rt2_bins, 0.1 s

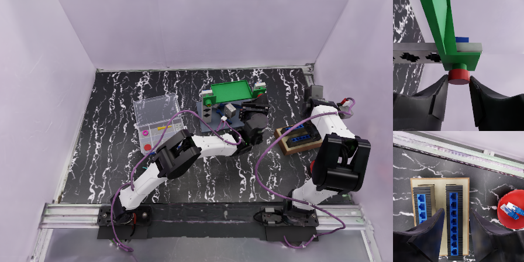R 301 -440 99, 14 -63 -76, -97 -25 3, 38. L 405 -220 192, 100 -8 -2, 2 0 100, 30. Camera -186 13 939, 51 2 -86, 1 -100 -2

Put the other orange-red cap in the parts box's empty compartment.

0 128 128 128 128 128 128 142 128 128 128 128 128 128 203
